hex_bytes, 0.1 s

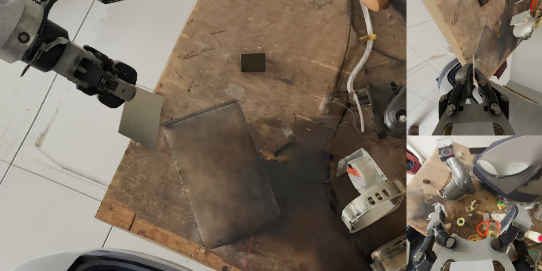R 355 481 137, -7 59 80, 100 1 8, 126. L -138 653 239, 67 71 -22, 53 -66 -54, 1. Camera 705, -6 96 26, 100 7 0

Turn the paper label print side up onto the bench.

80080080080080080000083A8657F38C57DE8E3FFF
